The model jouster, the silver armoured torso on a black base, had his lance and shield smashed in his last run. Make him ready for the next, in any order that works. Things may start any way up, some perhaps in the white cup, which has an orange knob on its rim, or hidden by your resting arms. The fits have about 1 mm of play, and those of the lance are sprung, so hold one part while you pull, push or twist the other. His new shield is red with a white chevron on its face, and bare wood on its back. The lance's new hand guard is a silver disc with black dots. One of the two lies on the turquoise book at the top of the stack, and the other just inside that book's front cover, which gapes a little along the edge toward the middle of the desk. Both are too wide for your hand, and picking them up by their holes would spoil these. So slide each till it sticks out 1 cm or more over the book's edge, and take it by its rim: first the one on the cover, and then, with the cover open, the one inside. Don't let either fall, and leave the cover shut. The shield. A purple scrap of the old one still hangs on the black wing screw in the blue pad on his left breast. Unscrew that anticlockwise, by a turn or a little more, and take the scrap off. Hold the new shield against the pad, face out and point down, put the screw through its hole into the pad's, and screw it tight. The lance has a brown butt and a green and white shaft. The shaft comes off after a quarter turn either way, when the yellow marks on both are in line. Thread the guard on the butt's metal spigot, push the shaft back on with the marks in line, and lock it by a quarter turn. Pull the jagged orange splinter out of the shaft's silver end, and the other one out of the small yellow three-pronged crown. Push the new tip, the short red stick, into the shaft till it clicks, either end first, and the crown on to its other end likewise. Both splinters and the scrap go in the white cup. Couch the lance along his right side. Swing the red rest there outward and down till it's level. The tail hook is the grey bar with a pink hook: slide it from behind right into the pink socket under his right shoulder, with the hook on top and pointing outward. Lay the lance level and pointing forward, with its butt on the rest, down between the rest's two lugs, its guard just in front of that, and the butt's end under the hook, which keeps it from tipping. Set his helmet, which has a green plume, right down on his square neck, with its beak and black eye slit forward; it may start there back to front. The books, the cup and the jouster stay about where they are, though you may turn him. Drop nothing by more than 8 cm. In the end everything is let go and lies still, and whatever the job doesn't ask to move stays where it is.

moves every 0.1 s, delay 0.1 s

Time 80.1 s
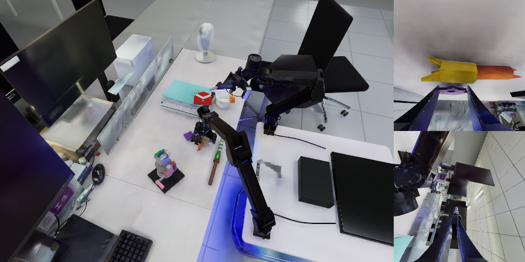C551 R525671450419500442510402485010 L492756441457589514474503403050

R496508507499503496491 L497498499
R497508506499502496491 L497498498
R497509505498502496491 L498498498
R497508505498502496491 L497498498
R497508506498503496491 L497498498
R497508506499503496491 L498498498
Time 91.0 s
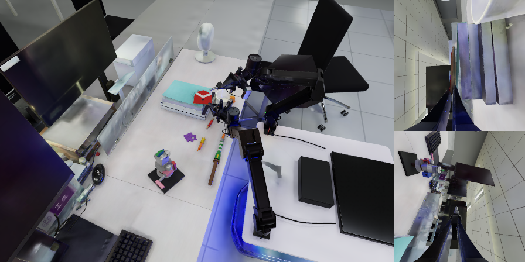C551 R525671450419501442510402485010 L515729482435500576497600497004

R496508507498503496491
R496508506498502496491
R496508506498502496491
R497508506499502496491
R497507505499502496491
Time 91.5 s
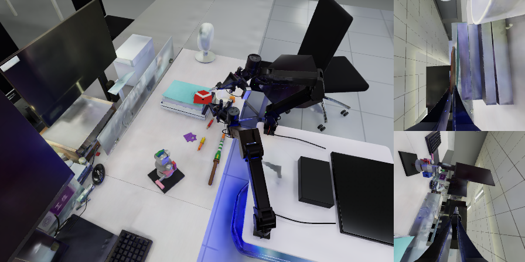C551 R524671450419501442510402485010 L515729483435500576497600497004

R497507505499502496491
R497508506498503496491
R497508506498503496491
R497508506498503496491
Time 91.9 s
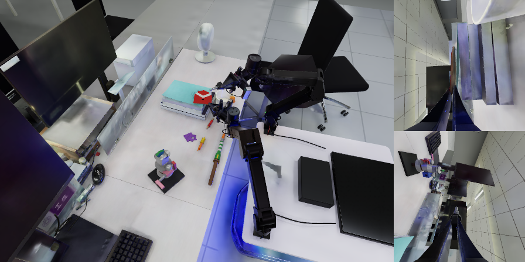C551 R525671450419501441510402485010 L515729483435500576497600497004

R496509506498503496491
R496509507498503496491
R496509507498503496491
R496508506498503496491
R496509506498503495491
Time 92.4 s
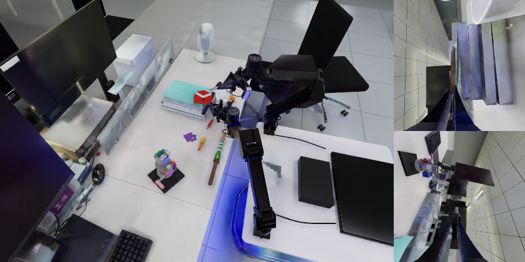C551 R525671450419500442510402485010 L515729483435500576497600497004

R496509507498503495491
R496509507498503495491
R496508506498503496491
R496508506498503496491
R496508506499503496491 L503493497
R496508507499503496491 L505486495
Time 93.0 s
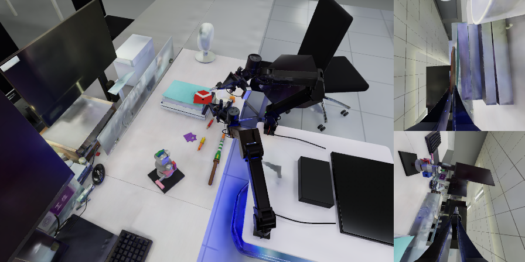C551 R525671450419501442510402485010 L515729482435500576497600497004

R496508507498503496491 L516483483
R496508506498503496491 L526481472
R496508506498502496491 L535482463
R496508507499503496491 L538483458
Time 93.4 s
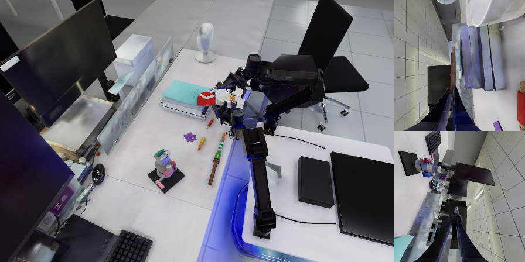C551 R525671450419501442510402485010 L521726475436502577497600495004

R497508506499502496491 L536483455501499500497
R497507505498502496491 L533483454499499501497
R497507505498502496491 L523484453492499504497
R497507506498503496491 L515485451485500508497
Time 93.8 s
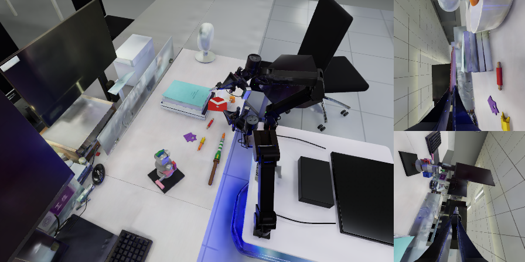C551 R524671450419501442510402485010 L534721461437503578497600494004

R497507506499503496491 L504486451478501511497
R497508506498503496491 L498489453473502514497
R496508506498503496491 L494492457469504515497
R496508506498503496491 L492493460466505515497
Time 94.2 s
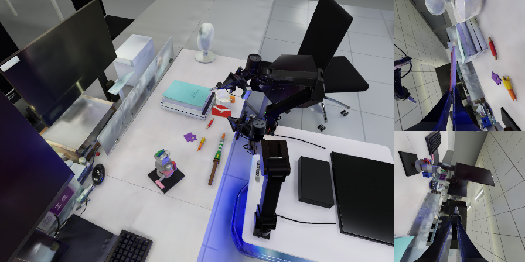C551 R525671450419501442510402485010 L537714441438514577482593468004

R496508507499503496491 L491494465465507515497
R496508507499503496491 L489495468465508515497
R497518504504501500491 L488497473464510514497
R499528502509499503491 L487493477465511513497
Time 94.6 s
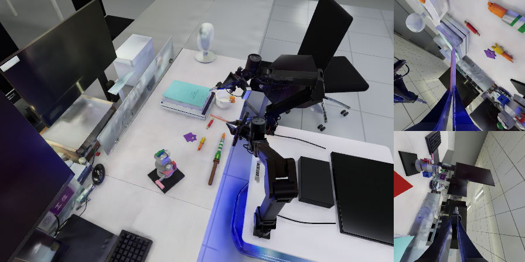C551 R525671450419501442511402484010 L534709429440534573463569438004

R501543499516496508491 L485493481465513512497
R502550496521495513491 L484494485465514511497
R503553495523494515491 L483494491466514509497
R504551495524494516491 L482494497468514508497
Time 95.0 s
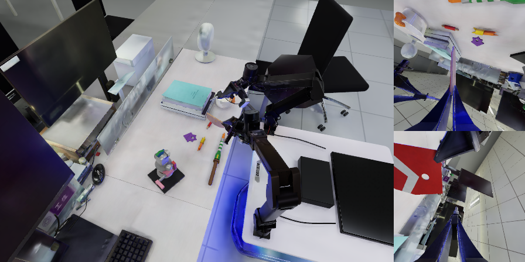C551 R526686448423503437525409466010 L527703424445553564445534424004

R504546495521495514491 L485499500472513506497
R503542496518496513491 L488502500477511504497
R502533498514498510491 L491502500483508503497
R501527499511498507491 L495502499488506502497
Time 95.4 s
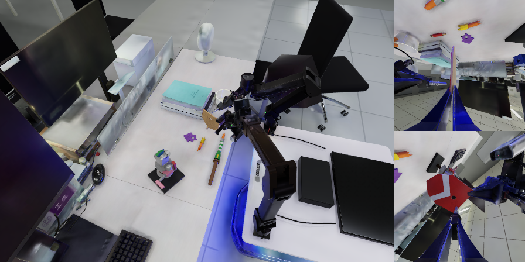C551 R528702445427505432544427448010 L521700425449567554433509426004

R501520501508499504491 L498503498493503501497
R501518502506500502491 L500504497496501500497
R500513502 L500504497
R499510503 L500503497
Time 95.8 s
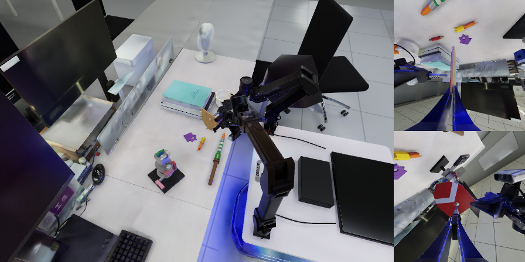C551 R528707444429506430551436442010 L520700426451570552430503429004

R499508504499502497491 L500502498
R499508504499502496491 L500502498
R499508504499502496491 L500503498
R499508504499502496491 L500503497
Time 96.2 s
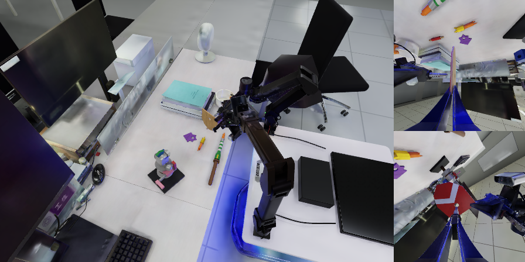C551 R529707443429506430553438442010 L520700426451570552430503429004

R499508504499502496491 L500503497
R499508504499502496491 L500503498
R499508504499502496491 L500503498
R499508504499502496491 L500503497
R499507503499502496491 L500503497
R499505502499501497491 L500503497
R499503502 L500503498
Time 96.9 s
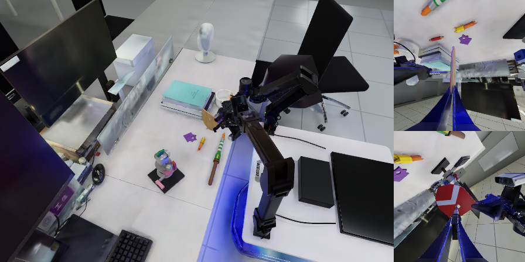C551 R529709443429507430551436442010 L520700426451570552430503429004

R500502502 L500503497
L500503497
L500503497
L500503498
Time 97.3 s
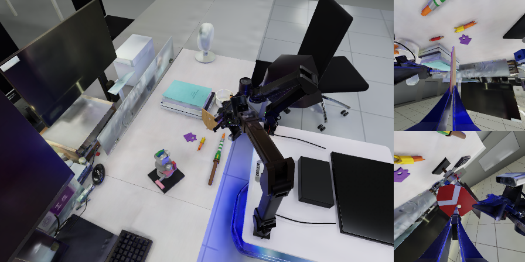C551 R528709444429508430550436442010 L520700426451570552430503429004

L500503498
L500503498
L500502498
L500502498
L500502498
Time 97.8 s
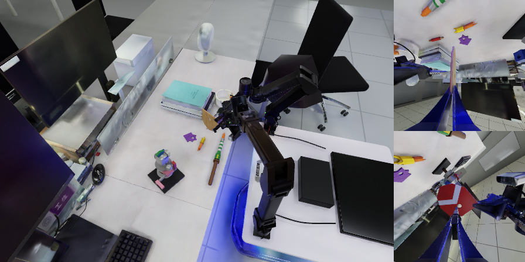C551 R528709444429508430550436442010 L520700425451571551430503429004

L499501499
L499501499
L500501499
R499497499 L500501499
R498494498500499500491 L499501499
R497493498 L499501499
R497493499
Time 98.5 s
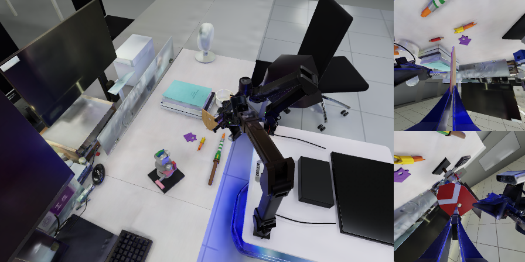C551 R528708444429508430549435442010 L520700425451571551430503429004

R499496499
R499497499
R495498495
R490498491
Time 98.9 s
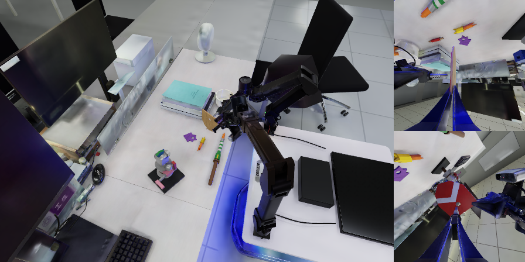C551 R528708443429508430550435442010 L520701425451571551430503429004

R486497490
R486496490
R488496492
R491496494
